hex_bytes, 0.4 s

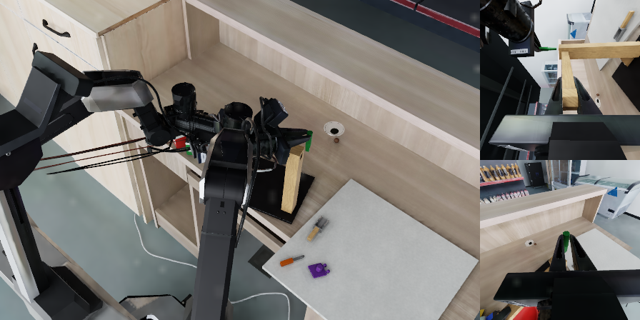R 143 769 744, 94 13 33, 33 2 -94, 11. L 18 852 816, 93 0 -36, 1 100 1, 18. Camera 1073, 0 75 66, 100 0 0

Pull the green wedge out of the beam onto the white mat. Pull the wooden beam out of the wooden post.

800800800800800800FFF7F580078C800800800FFF
